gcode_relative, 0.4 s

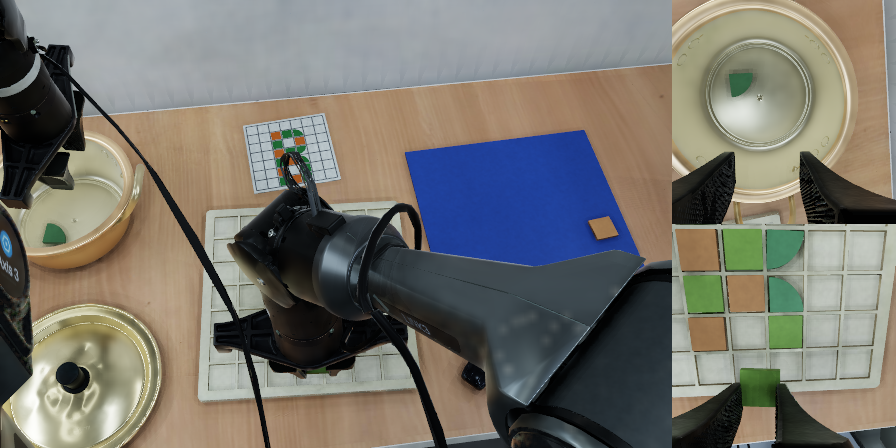R 183 -12 49, -1 -6 -100, -10 -99 6, 24. L 396 220 116, 12 2 -99, 98 -18 12, 42. Camera -31 -5 655, 51 -6 -86, -11 -99 0

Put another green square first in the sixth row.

T1 G91 G1 X-25.2 Y32.8 Z-1.0 A-0.4 B0.7 C1.5 S17.7
T2 G91 G1 X0.0 Y0.0 Z0.0 A0.0 B0.0 C0.0 S42.5
